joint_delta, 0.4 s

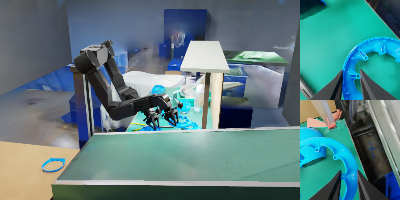R joints -32 2 -4 -78 8 -19 77, 568 -302 135, 51 -24 -83, -43 -90 0, 27. L joints 28 10 -57 68 19 20 -51, 442 -182 40, 51 -41 -76, -59 -80 3, 29. Camera 562 -1766 818, -10 93 -34, 99 10 0

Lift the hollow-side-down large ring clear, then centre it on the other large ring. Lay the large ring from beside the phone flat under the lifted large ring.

R500500500500500500500473 L510487475489530515512471
